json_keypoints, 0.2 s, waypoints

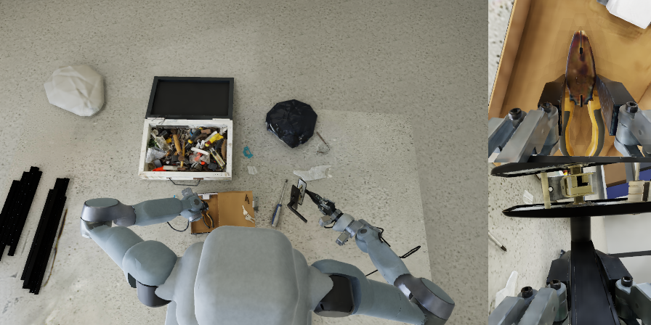R 345 -288 223, 66 70 -27, 31 8 95, 22. L 271 217 28, 10 -4 -99, 50 -86 8, 26. Camera 60 12 1502, 31 1 -95, 6 -100 1
{"right": {"points": [266.0, -372.0, 256.0, 338.4, -289.2, 203.5, 351.4, -286.0, 243.2]}, "left": {"points": [259.3, 222.3, 147.8, 282.6, 197.6, 30.4, 259.5, 237.2, 26.5]}}

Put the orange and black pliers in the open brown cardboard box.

{"right": {"points": [265.8, -371.9, 255.6, 341.7, -288.4, 213.6, 347.9, -286.9, 232.6]}, "left": {"points": [258.5, 222.2, 140.9, 275.0, 208.6, 22.4, 265.0, 225.9, 20.7]}}
